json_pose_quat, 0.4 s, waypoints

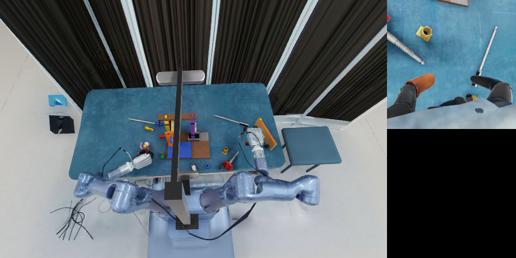R 349 -342 202, 37 28 -88, 92 1 39, 51, tips 1 95 120, -9 137 137, -13 79 74, -29 85 66, -47 88 59. L 333 258 79, 77 9 -63, 10 -99 -1, 33, tips -2 100 115, 14 132 135, 23 76 91, 36 82 76, 55 87 71. Camera -157 -29 1265, 47 -2 -88, -5 -100 -1
{"right": {"position": [0.349, -0.342, 0.202], "rotation": [0.042, 0.664, 0.708, 0.237], "gripper": 0.051, "thumb": [0.001, 0.095, 0.120], "index": [-0.009, 0.137, 0.137], "middle": [-0.013, 0.079, 0.074], "ring": [-0.029, 0.085, 0.066], "little": [-0.047, 0.088, 0.059]}, "left": {"position": [0.333, 0.258, 0.079], "rotation": [0.028, -0.902, -0.043, -0.430], "gripper": 0.033, "thumb": [-0.002, 0.100, 0.115], "index": [0.014, 0.132, 0.135], "middle": [0.023, 0.076, 0.091], "ring": [0.036, 0.082, 0.076], "little": [0.055, 0.087, 0.071]}}

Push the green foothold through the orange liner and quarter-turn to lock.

{"right": {"position": [0.349, -0.342, 0.203], "gripper": 0.056, "thumb": [0.001, 0.096, 0.119]}, "left": {"position": [0.318, 0.256, 0.111], "rotation": [0.028, -0.902, -0.044, -0.428], "gripper": 0.041, "thumb": [-0.002, 0.101, 0.114], "index": [0.014, 0.131, 0.135]}}
